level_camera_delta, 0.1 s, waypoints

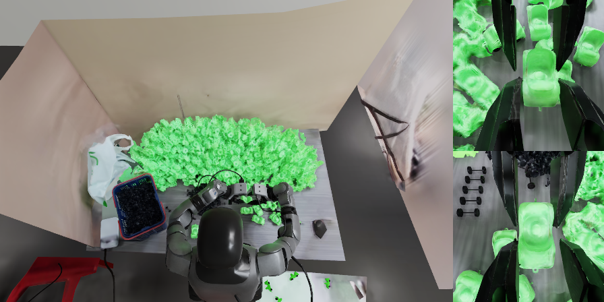R 111 1036 394, -78 62 0, 1 1 100, 34. L 82 1028 392, 71 70 -2, -1 -1 -100, 28. Camera 1100, 0 85 53, 100 -1 0

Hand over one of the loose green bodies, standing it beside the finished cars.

R500500500500500500468 L500500499500500500472
